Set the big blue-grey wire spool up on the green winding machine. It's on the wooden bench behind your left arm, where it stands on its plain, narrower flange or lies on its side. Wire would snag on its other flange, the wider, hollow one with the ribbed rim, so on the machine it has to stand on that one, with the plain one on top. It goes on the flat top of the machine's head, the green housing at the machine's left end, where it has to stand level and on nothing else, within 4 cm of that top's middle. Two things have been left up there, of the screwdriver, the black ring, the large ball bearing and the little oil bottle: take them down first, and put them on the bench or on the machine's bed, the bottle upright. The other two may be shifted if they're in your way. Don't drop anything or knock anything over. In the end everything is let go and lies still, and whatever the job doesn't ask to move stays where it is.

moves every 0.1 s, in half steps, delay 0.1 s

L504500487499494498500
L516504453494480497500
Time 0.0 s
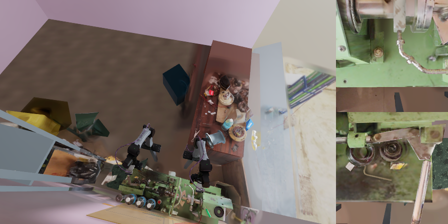C564 R428857283490588454402500522093 L561855252489587452402500522093

L535506406486460494500
L553504358475440490500
L563500326462424488500
L566490315450416490500
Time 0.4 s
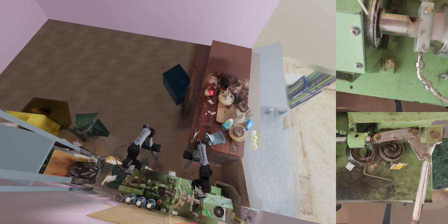C564 R428857283490588454402500522093 L567860237504586450400504499093

L563474326440414493500
L556462352439422495500
L542454390447440498500
L527452430459462499500
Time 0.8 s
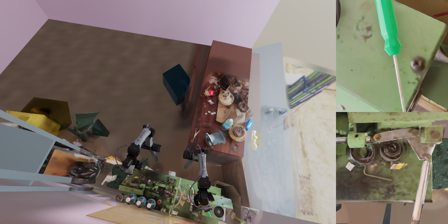C564 R428857283490588454402500522093 L575864216527576441407506464093

L516450460470478498500
L510454475477486499500
L503460480481492498500
L502464481484494499500
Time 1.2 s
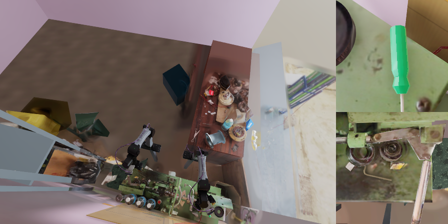C564 R428857283490588454402500522093 L577862213532572438410503457093

L501466484486496498500
L500472487487496497500
L500484491493498499500
L500496496
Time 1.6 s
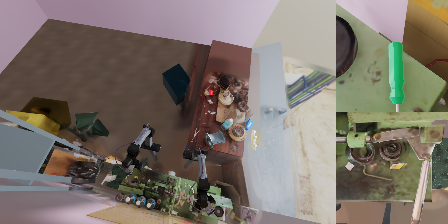C564 R428857283490588454402500522093 L576858211534568435411501455093

hold
hold
hold
hold
L503504496502500499460
